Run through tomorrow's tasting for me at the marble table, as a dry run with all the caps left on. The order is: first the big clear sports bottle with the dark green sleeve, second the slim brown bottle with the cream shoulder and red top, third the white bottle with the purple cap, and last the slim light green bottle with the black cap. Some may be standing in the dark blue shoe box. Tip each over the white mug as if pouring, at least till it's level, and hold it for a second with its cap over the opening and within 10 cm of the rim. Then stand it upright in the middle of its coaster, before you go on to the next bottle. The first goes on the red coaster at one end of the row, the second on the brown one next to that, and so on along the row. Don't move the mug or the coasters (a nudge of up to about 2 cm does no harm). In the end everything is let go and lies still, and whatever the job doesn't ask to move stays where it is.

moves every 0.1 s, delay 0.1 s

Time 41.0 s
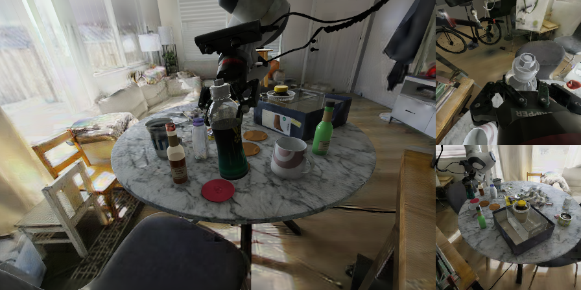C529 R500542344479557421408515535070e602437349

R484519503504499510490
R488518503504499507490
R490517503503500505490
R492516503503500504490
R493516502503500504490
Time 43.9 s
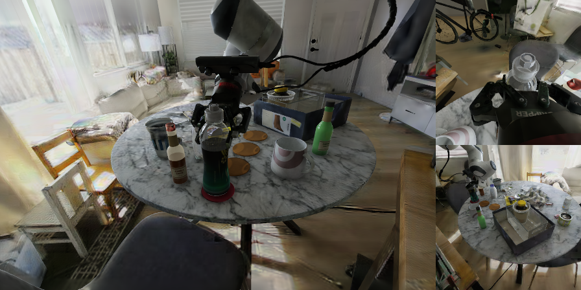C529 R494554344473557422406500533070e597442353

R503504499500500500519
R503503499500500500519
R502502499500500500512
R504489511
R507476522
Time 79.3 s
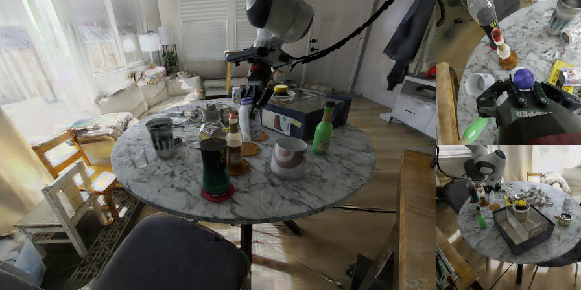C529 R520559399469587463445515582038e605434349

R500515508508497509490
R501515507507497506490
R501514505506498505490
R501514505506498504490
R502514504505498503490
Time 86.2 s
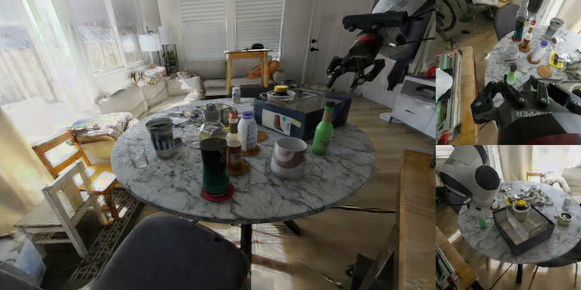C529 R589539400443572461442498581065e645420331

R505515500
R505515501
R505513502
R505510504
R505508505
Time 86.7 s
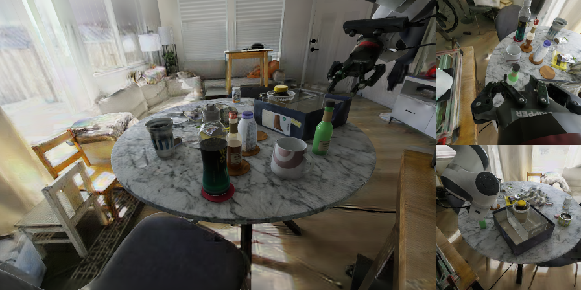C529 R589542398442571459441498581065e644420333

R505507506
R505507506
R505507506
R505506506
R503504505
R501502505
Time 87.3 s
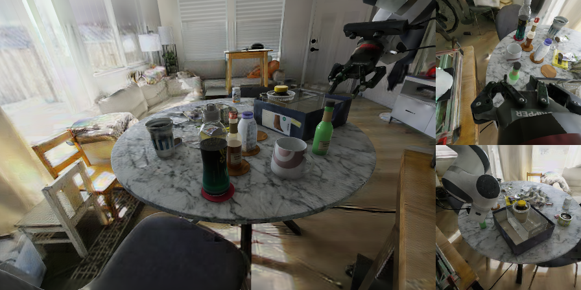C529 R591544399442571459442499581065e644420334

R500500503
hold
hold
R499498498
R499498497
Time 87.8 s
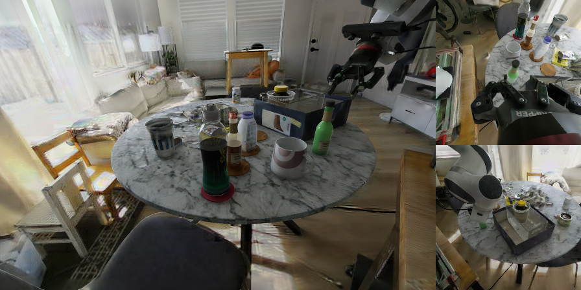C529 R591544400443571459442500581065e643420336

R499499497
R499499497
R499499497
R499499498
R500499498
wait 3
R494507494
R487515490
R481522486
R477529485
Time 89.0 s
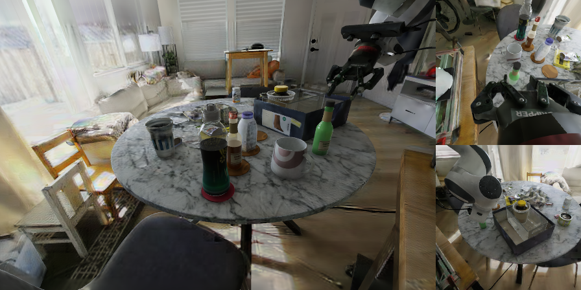C529 R589545398443570458441500581065e642420336

R477533486
R478535487
R481531489
R484526492
R489520496
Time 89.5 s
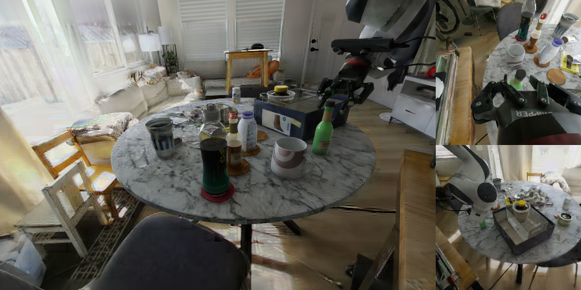C529 R580554391443570457440501580065e638421338

R493516498
R496513501502502500460
R498511502502502500460
R499510502502502499460
R499509502502502499460
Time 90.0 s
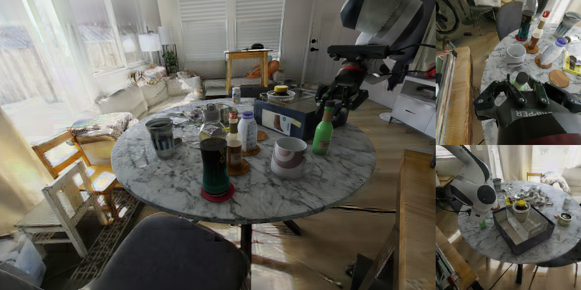C529 R578557390443570457440500580046e636422340

R499508502502502499460
R499508502501502499470
R501505503501502499476
R504503504501501499476
R504494504501501499476
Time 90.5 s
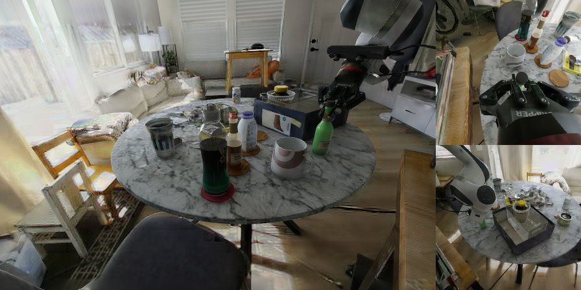C529 R578557390442570457441500580025e636422339

R504484504
R504465504
R503447504
R502450504
R503460502500503500490
R505476500499503500490
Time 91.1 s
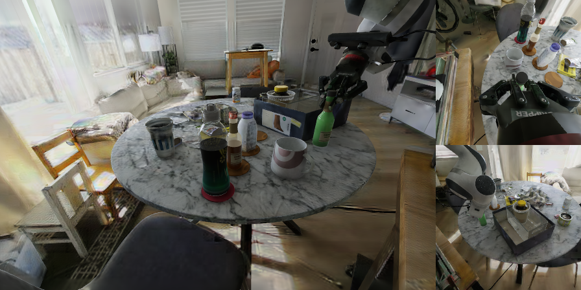C529 R577548391443571458440499580025e640420334

R506487498498502499490
R506493496498502499490
R506493497498502499490
R505493498
R503493499
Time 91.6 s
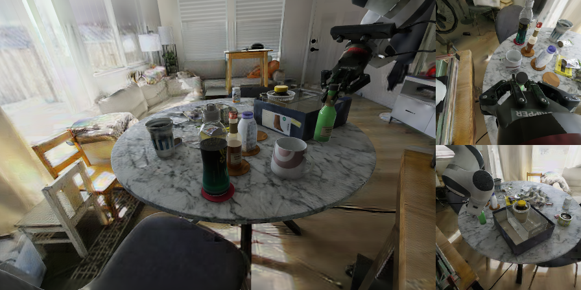C529 R578545391443571459441499581025e643420331

R501495499
R499497499
hold
hold
R499502500
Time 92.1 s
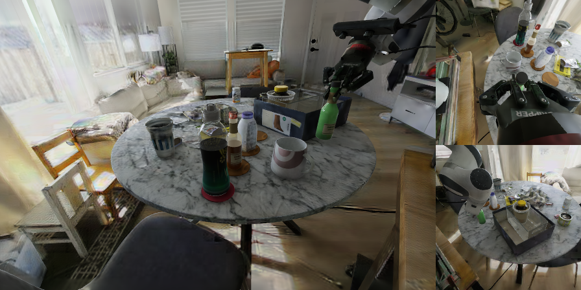C529 R579543391442571459442499581025e645419329

R499502501
R500502501
R500502502
R500502502
R496503497495502496490
R492505493491504492490
R487506487487505487490
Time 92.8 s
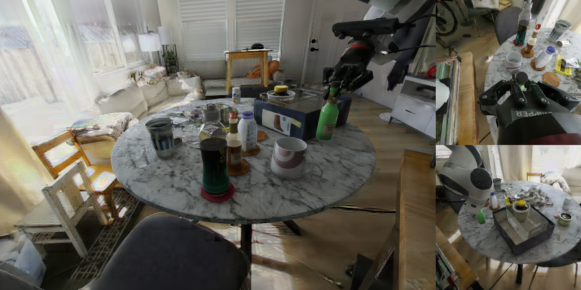C529 R578543390443571459443502582025e644419329

R483507484484506485490
R480507484482506483490
R479508484481506483490
R478509485480507482490
R478509485480507482490
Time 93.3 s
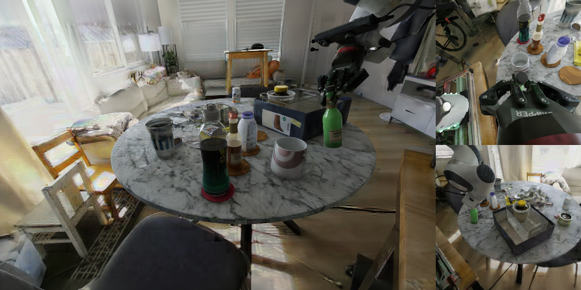C529 R573545383452572449454529584025e641420331

R478509485480507482490
R479509485480507482490
R479509486480507482490
R479509486480506482490
R479509486480506482490
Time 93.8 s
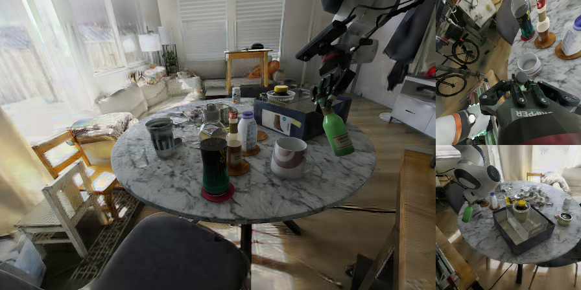C529 R567547375462567437472557577025e633422338

R478509486480507482490
R478509486480507482490
R477509486479508483490
R476508486479508483490
R476508487479509483490
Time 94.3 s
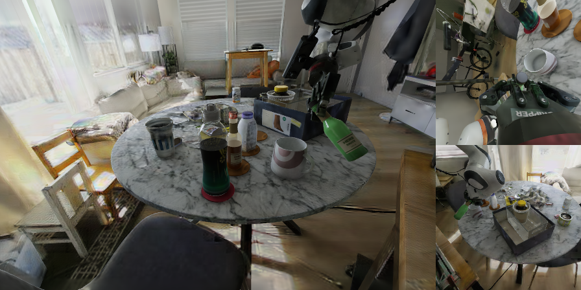C529 R562549369471559425495578563025e625425345

R476507487479509483490
R476507488479509484490
R477506488479509484490
R477506489479508484490
R478506489479508483490
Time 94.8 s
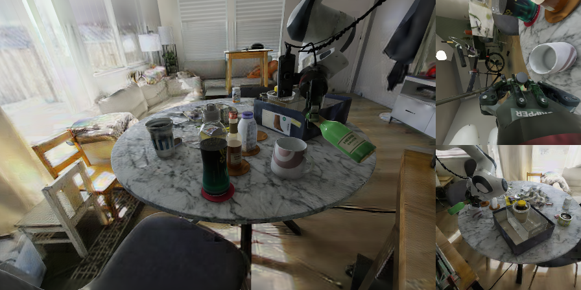C529 R557551363474546415520589541025e617431353

R479506490480508484490
R482505493485506489490
R484505495486506490490
R484503495487506490490
R484502494486506490490
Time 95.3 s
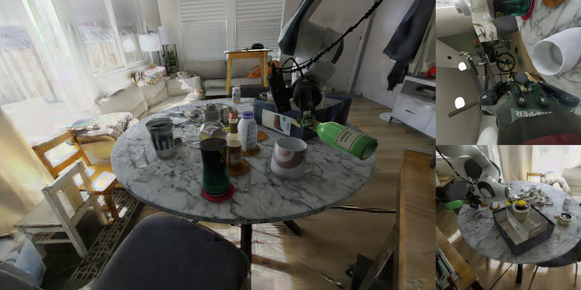C529 R553552360474534410539589522025e611436358

R484503494485506490490
R484503494485507489490
R486504496488505492490
R488503498492504495490
R490501500495502498490
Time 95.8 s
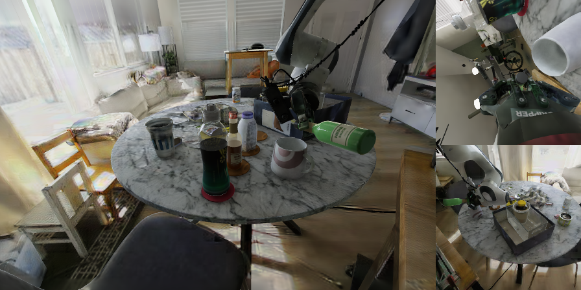C529 R551553357472524407552585506025e608440362

R491500501496502500490
R491499501497502501490
R492499500497502501490
R494501500
R496501500
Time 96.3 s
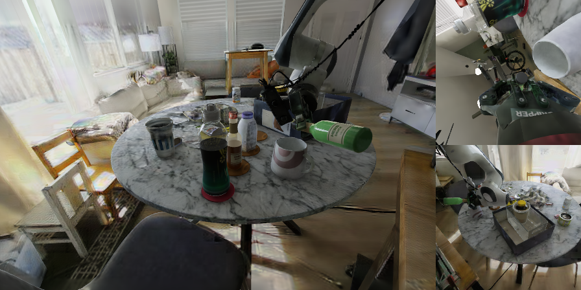C529 R549553357470522407553585503025e607441363

R498502500
hold
hold
hold
hold
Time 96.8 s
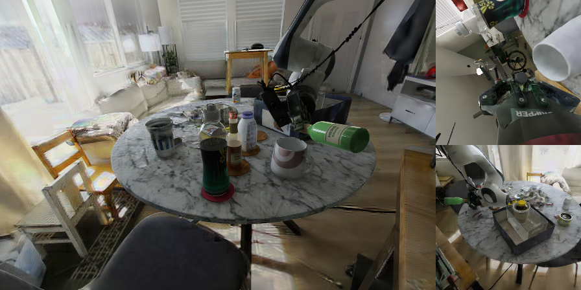C529 R548554357470520407553585502025e606442363

hold
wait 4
R499494504505498504490
R499490509509497507490
R498485516515495512490
R499482521520494514490
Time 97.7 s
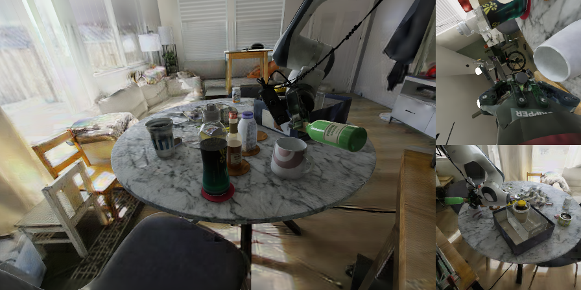C529 R547552359470522407550586504025e606441362

R501482525523493515490
R502483526524492515490
R501484528524492516490
R501486529524492516490
R500487532524492515490
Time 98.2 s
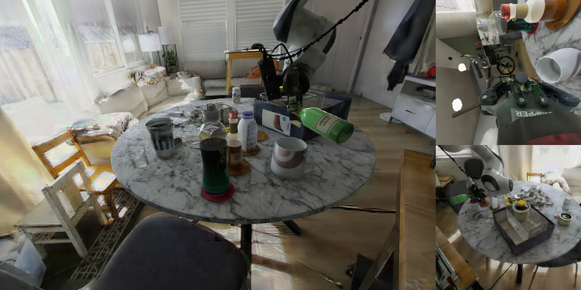C529 R545544368470537412532591528025e612435357

R499488534524492515490
R498488537524492515490
R497488539524492515490
R497490540524492515490
R496491541524493515490
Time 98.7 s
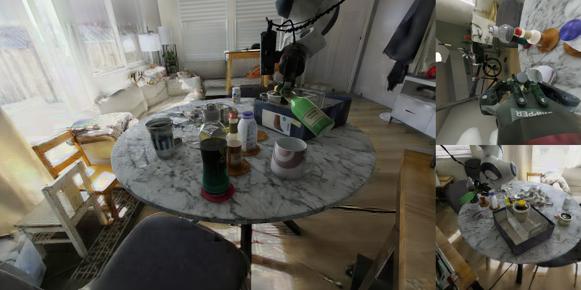C529 R542538380467553422511585552025e616431353

R496493543524493515490
R495495544524492515490
R495498544524492515490
R495500545524492515490
R495504544524493515490
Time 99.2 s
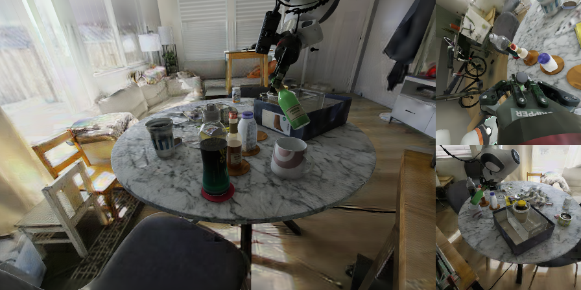C529 R538534396460565436489566574025e618429351

R495506544523493515490
R494509544523493516490
R491511544523493516490
R489516544523494517490
R488520543523494517490
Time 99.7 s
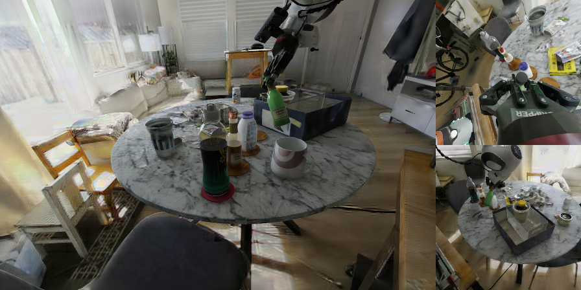C529 R535536408452572449473543586025e618429352

R488526542522494516490
R489529540522494515490
R493523530516495510490
R494523526514496509490
R494522525513497508490
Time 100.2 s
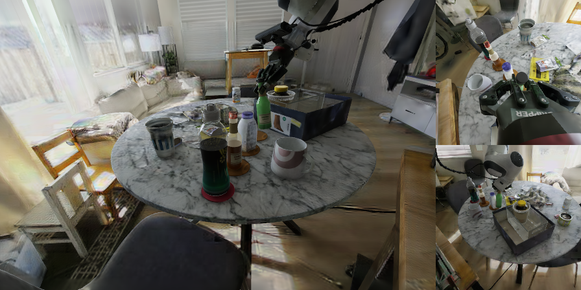C529 R531543420442572461461518590025e616432355

R494521525513497508490
R496518522510498506490
R497517519508499504490
R497515517507499503490
R497515515507499503490
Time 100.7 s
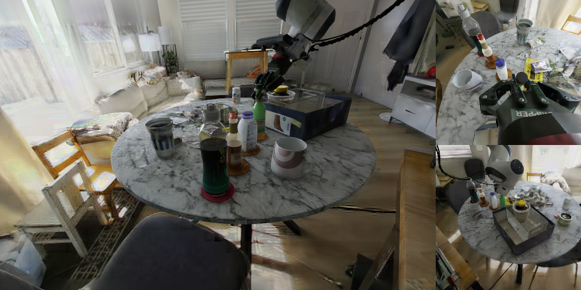C529 R530549424438571466457507590025e614434358

R497514514506499503490
R498514514506500502490
R499512514505500502490
R499512513505500501490
R500512512505500501490
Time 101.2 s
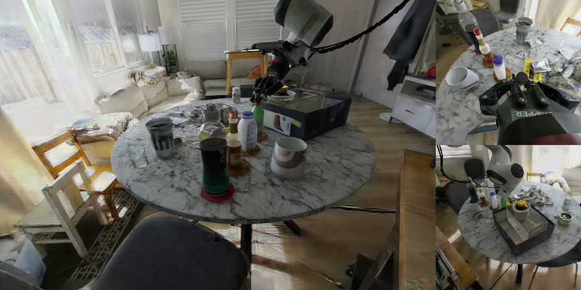C529 R529552425437570466456504590025e613436360

R500510512504500501490
R500508511504501501490
R500506511504501501490
R500505511504501501490
R500505511504500501490
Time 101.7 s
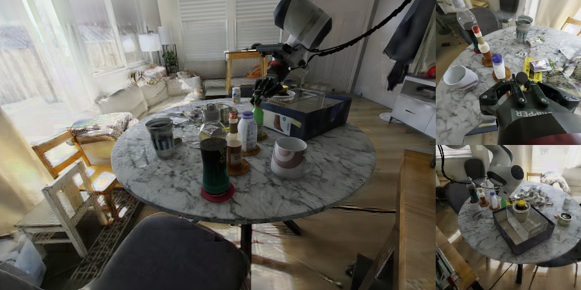C529 R529554425437570467456504590025e612437360

R500505511504500501490
R500504509503500501490
R500503506
R499502503
hold
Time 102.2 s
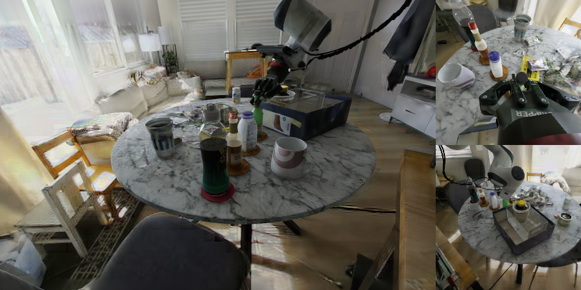C529 R529555428436571469457500590025e613437362

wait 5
R501501499
R501503499
R501504499
R501505499
R501504500501500500540
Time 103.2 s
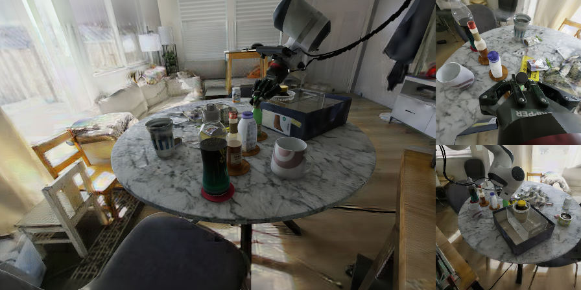C529 R529556428436570469457500590025e612438362

R501503500501500499540
R501503499500500499540
R502503498500500499530
R504499499500500499520
R507494500500500499511
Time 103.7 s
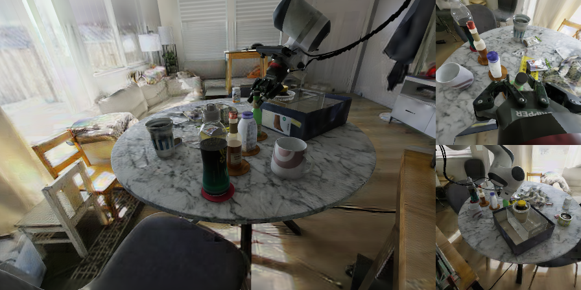C529 R529555428436570470457500590059e613438362

R510487501
R513480503
R515471502
R517465500
R516459497498499498500
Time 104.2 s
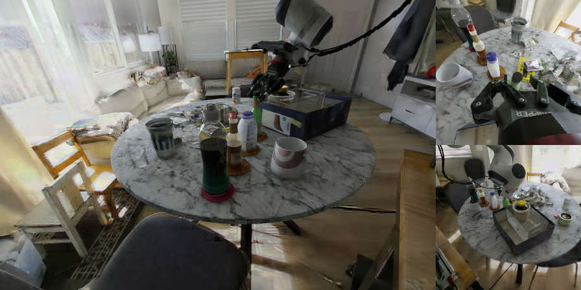C529 R530551431435570472457497590065e614436361

R515456495497499497500
R513468493497499497500
R511481492497500497500
R510493491496500497500
R510501490496500497500
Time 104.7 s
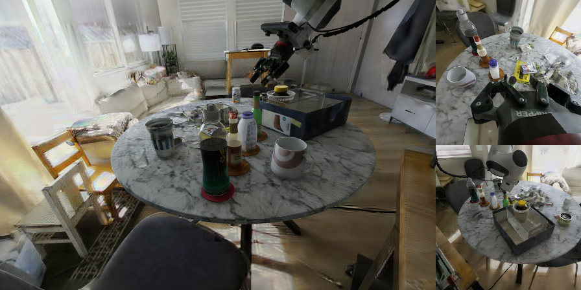C529 R531538432434570472457495590065e618432357

R510502490496499496500
R510501491496499497500
R508500493497500497500
R505498496
R503498497
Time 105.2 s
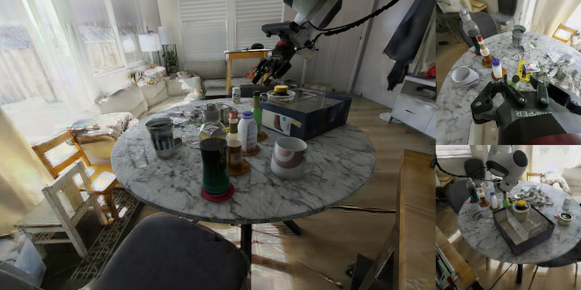C529 R533539431436571470457499590065e619432356

R501498498
hold
hold
hold
hold
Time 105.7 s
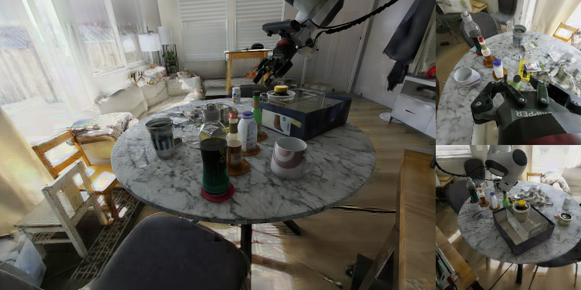C529 R534538430436571470457500590065e619431356

hold
hold
hold
hold
hold
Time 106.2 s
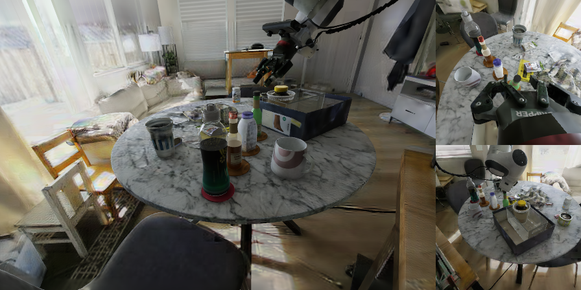C529 R534538430436571470457500590065e619431356

hold
hold
hold
hold
hold
